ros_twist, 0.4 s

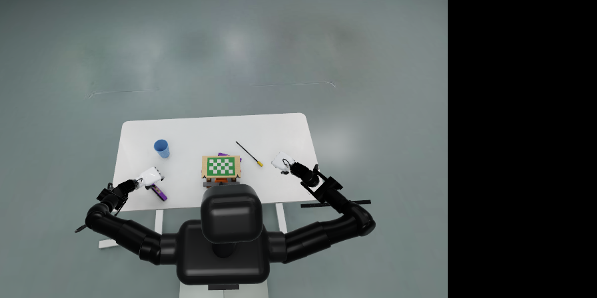R 389 -286 169, -10 14 -98, 81 59 0, 29, tips -45 122 184, -47 172 203, -49 123 148, -68 130 138, -88 137 128. L 371 354 44, -4 -20 -98, 63 -76 13, 39, tips 36 106 189, 39 181 200, 43 125 148, 65 130 140, 85 134 133. Camera -90 -7 1309, 47 0 -88, -1 -100 0

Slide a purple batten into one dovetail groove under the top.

right_twist: {linear: {x: 0.000, y: 0.000, z: 0.000}, angular: {x: 0.00, y: 0.00, z: 0.00}}
right_gripper: {position: 0.036}
right_thumb: {thumb_x: 0.000, thumb_y: 0.000, thumb_z: 0.000}
right_index: {index_x: 0.000, index_y: 0.000, index_z: 0.000}
right_middle: {middle_x: 0.000, middle_y: 0.000, middle_z: 0.000}
right_ring: {ring_x: 0.000, ring_y: 0.000, ring_z: 0.000}
right_little: {little_x: 0.000, little_y: 0.000, little_z: 0.000}
left_twist: {linear: {x: 0.011, y: 0.049, z: -0.011}, angular: {x: 0.27, y: -0.04, z: -0.19}}
left_gripper: {position: 0.036}
left_thumb: {thumb_x: 0.000, thumb_y: 0.000, thumb_z: 0.000}
left_index: {index_x: 0.000, index_y: 0.000, index_z: 0.000}
left_middle: {middle_x: 0.000, middle_y: 0.000, middle_z: 0.000}
left_ring: {ring_x: 0.000, ring_y: 0.000, ring_z: 0.000}
left_little: {little_x: 0.000, little_y: 0.000, little_z: 0.000}
